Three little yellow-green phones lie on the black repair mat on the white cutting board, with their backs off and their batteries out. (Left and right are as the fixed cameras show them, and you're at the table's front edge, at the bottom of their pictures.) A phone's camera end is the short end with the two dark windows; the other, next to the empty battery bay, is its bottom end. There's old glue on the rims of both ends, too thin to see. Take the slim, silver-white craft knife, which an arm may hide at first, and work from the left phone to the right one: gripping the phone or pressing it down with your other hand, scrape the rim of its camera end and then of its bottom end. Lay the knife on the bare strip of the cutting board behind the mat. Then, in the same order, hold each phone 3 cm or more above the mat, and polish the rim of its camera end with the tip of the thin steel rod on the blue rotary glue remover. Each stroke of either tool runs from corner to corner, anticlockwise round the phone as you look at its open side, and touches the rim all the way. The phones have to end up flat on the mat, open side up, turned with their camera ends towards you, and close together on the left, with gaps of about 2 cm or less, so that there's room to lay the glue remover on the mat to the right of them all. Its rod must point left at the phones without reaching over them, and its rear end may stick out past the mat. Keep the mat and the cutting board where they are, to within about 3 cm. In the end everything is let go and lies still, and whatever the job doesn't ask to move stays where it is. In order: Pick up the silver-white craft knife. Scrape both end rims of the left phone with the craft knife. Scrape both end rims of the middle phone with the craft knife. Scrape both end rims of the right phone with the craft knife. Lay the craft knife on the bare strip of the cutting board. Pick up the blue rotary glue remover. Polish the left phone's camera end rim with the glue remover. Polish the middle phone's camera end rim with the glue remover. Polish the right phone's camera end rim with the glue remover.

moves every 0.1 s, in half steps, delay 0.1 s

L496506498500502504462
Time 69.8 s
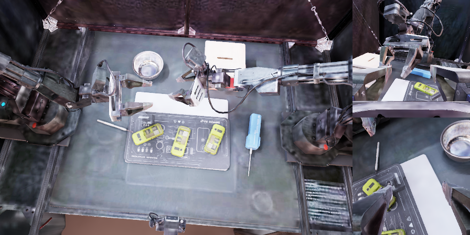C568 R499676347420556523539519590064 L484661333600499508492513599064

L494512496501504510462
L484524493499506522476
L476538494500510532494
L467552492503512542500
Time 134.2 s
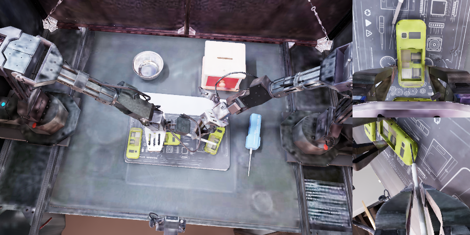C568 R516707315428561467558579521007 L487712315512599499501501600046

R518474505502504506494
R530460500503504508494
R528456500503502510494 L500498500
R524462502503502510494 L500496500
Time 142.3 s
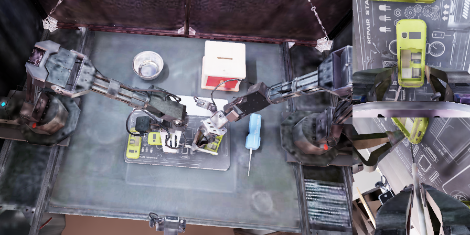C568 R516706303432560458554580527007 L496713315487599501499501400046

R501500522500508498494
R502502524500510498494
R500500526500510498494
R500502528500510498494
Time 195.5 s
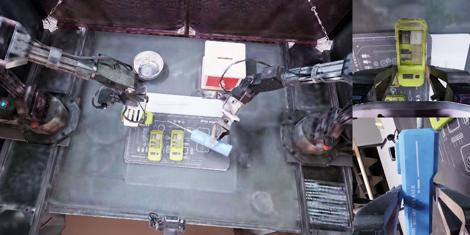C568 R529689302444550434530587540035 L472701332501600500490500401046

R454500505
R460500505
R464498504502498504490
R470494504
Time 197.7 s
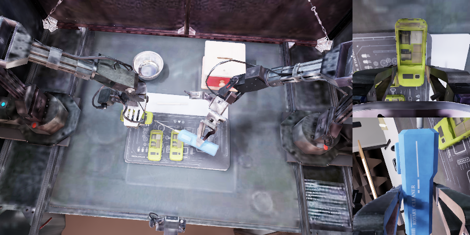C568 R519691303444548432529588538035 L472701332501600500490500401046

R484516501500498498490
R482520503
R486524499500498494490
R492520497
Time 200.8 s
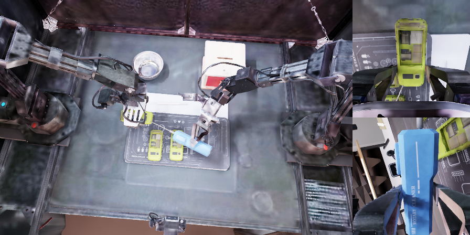C568 R515696303446549432531587538035 L472701332500600500490500401046

R498498494
R500500496
R500498498
R500498502
R500498504
R501498508500502500490
R499498512
R499500514
R499498516500504500490
R499498520
R497498522
R497500522500506500490
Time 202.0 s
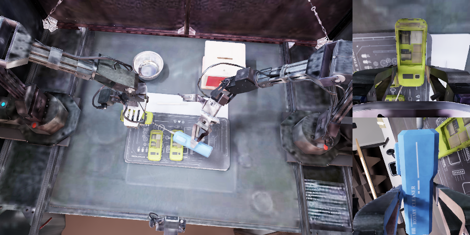C568 R515696303447549431531587538035 L472701332501600500490500401046

R498500524500508500490
R496500526500508500490
R496500530500508500490
R498500532500510500490
R496500534500510500490
R494500534500510500490
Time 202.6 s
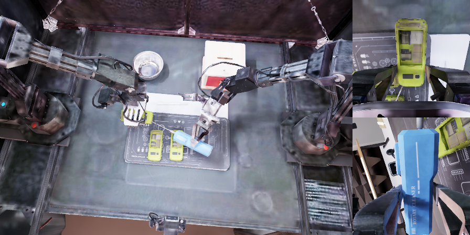C568 R516696304446549431531587538035 L472701332500600500490500400046

R496500534500510500490
R496498536500510500490
R496500536500510500490
R496500536500510500490
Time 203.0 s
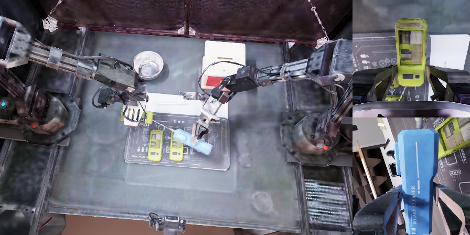C568 R516696305446549432531587537035 L472701332500600500490500400046

R494500536500510500490
R494500536502510500490
R495502538502512500490
R495500538502512500490
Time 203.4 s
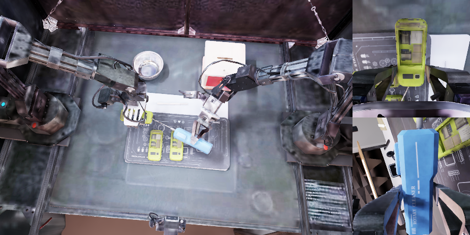C568 R516696306445549432532587537035 L472701332500600500490500400046

R495498542500512500490
R495498540500512500490
R495498538500512500490
R494498536500512502490
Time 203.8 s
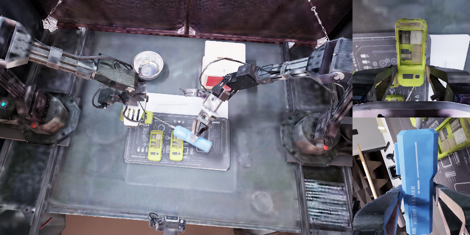C568 R515696307444549433533587537035 L472701332500600500490500400046

R494498536500510502490
R496498534500510500490
R496498528500508500490
R506496526500508500490
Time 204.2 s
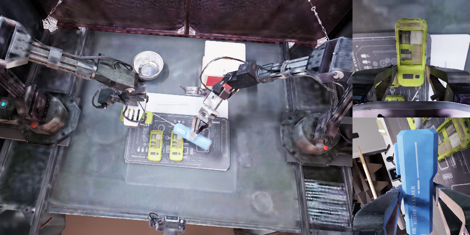C568 R515696309443549434533587536035 L472701332501600500490500400046

R514490523500510500490
R535484512500510500490
R550478503502510502490
R549470491505506508490
R543472485505502510490 L498500500500504500490
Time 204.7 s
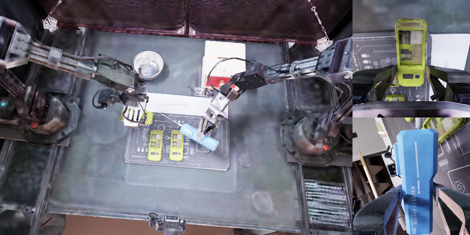C568 R522695308442550435537586534035 L472701332501600500490500401046

R528480492503502508490 L495502484500526500490
R512482499503502508490 L490506471500548500490
R502486506503502508490 L483510449500582502490
R499488508504500506490 L474516436502608502490
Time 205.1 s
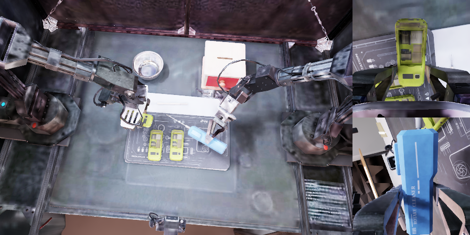C568 R527693306441550436536587534035 L472701328501600500469500405046

R497490508502500506490 L469520422502624502490
R497488508502502506490 L467520420502630502490
R495488508502502506490 L467522426502624502490
R497490508502502506490 L468524434502614504490
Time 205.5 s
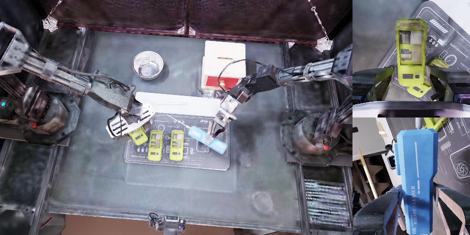C568 R527693306441549436535587535035 L469702314502600499411501454046

R496494506 L475522454502582504490
R498496506 L480520471502556504490
R500500504 L487520489502526502490
L490524499502510504490
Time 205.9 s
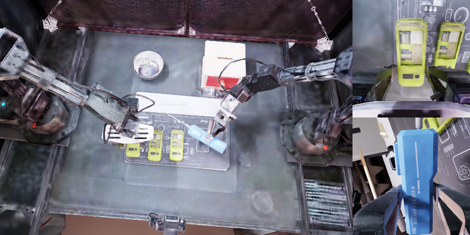C568 R527692306440549437533587536035 L466704305502600498400502502046

L490528503
L490532507
L490534507
L492534507
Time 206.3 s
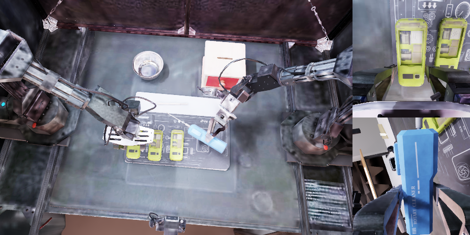C568 R527692306440549437533587535035 L466707305502600498400502504046

L490534507
L488532507
L488528507
L488524507
